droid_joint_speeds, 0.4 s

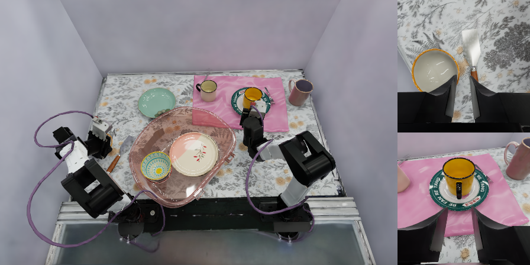R joints 27 97 33 52 40 8, 410 -207 103, 97 -21 -15, -22 -98 1, 42. L joints 44 77 49 -41 42 67, 260 430 90, 65 -30 -69, -49 -87 -8, 24. Camera -183 16 952, 51 2 -86, 0 -100 -3

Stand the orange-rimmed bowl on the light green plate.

[0.00, 0.00, 0.00, 0.00, 0.00, 0.00, 0.54, 0.00, 0.00, 0.00, 0.01, 0.00, -0.02, 0.74]
